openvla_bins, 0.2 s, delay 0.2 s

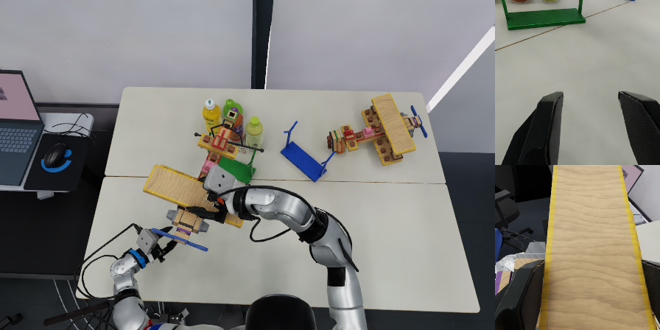R -111 64 706, -90 -6 43, 29 -83 47, 63. L -218 203 968, 68 -47 56, 72 59 -38, 37. Camera 1048, -2 -44 -90

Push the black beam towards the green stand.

128 129 133 128 128 128 150 128 128 128 128 128 128 117
